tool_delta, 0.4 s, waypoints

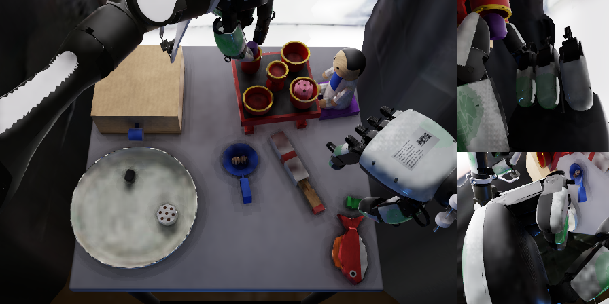R 173 573 215, -69 69 -20, 55 33 -76, 51, tips 36 108 76, 38 32 83, 11 74 12, 24 73 -4, 37 72 -19. L 42 570 437, 67 64 -39, 50 0 87, 19, tips 50 -96 59, 49 -52 62, 29 -76 1, 46 -71 -7, 57 -73 -27. Camera 702, 0 91 41, 100 0 0

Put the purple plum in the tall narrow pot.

R500500500500500500505t500500500i500501500 L501501501499500500517t500496501i500503501
